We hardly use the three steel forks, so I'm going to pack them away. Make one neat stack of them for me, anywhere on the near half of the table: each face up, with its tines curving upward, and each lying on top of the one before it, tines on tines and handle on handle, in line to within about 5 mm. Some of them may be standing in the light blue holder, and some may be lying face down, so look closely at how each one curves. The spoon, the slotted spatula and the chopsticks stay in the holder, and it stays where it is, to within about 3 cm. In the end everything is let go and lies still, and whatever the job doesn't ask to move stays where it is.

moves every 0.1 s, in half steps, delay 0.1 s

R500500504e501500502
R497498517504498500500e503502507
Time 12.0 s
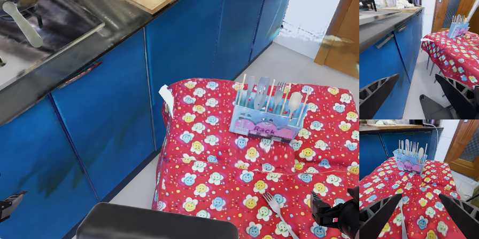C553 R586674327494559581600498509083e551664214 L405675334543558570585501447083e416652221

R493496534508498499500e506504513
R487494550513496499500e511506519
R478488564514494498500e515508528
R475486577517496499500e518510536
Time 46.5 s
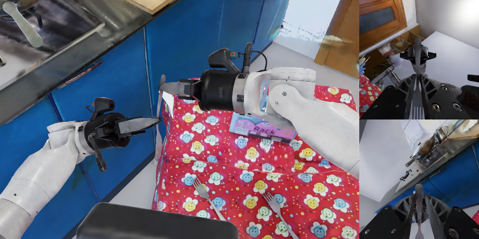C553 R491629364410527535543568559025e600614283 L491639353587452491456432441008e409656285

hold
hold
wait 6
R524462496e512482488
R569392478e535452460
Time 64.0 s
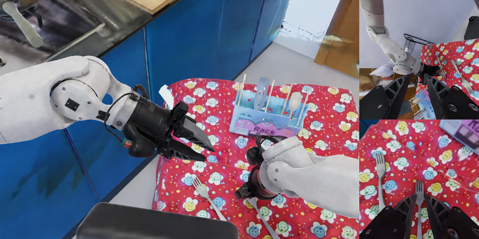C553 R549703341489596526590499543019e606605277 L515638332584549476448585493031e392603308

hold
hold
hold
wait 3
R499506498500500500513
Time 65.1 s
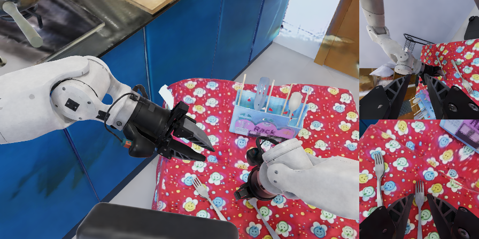C553 R549705342488596527591499542031e606606278 L515638332584549476448585493031e392603308

R501512497
R501512497500498500500
R502512499
R501512497
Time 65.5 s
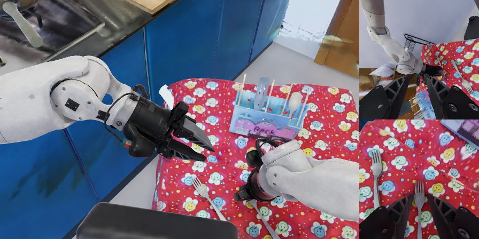C553 R549707342488595527590499543031e605607278 L515638332584549476448585493031e392603308

R502510499
R500510500
R501512502
R500512500
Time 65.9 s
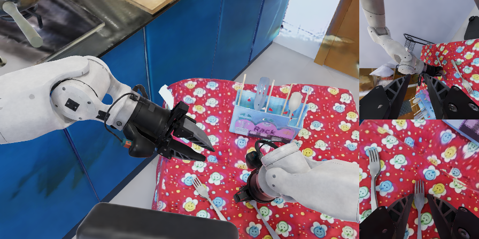C553 R549709342488595527590499543031e605607279 L515638332584549476448585493031e392603308

R502512499
R500512500
R500510500
R500506500
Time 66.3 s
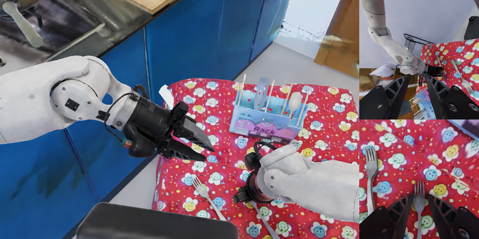C553 R548711342488595527590499543031e604608279 L515638332584549476448585493031e392603308

hold
hold
hold
R501500497500500500487
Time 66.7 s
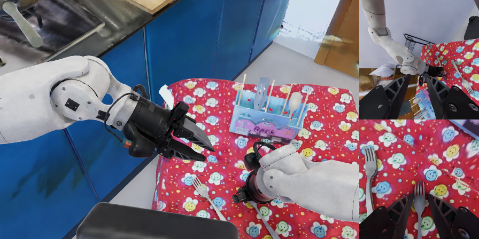C553 R548711342488595527590499543031e604608280 L515638332584549476448585493031e392603308

R502500499500500500487
R502500499500500500492
hold
hold
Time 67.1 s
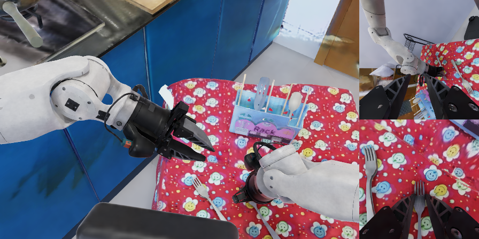C553 R548711342488595527590499543023e604608280 L515638332584549476448585493031e392603308

hold
R502488499500500500506
R502476499
R499468503
R497466503
R497470503
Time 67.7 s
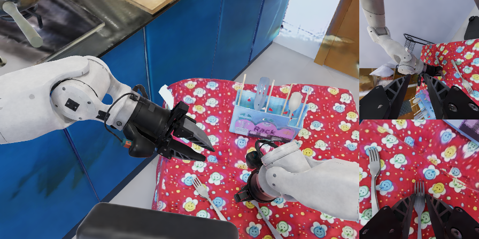C553 R549707342488596527590499543023e605607278 L515638332584549476448585493031e392603308

R498470505
R498468505
R498464505
R497466503
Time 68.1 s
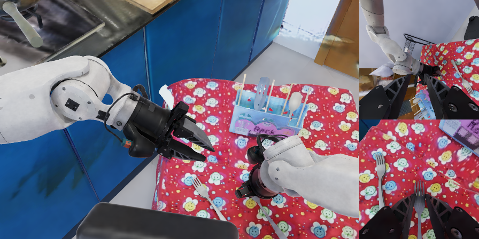C553 R549702342488596526590499543023e606605277 L515638332584549476448585493031e392603308

R497470503
R497482503e501482502
R499492503e499484503
hold
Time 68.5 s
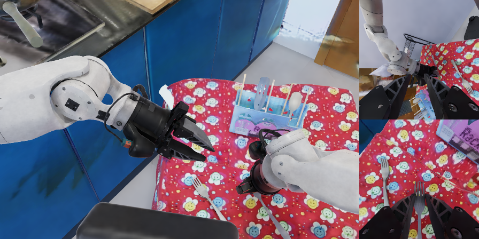C553 R549698342488596527591499542023e607602276 L515638332584549476448585493031e392603308

R496498502
R495496502
R495496502
hold
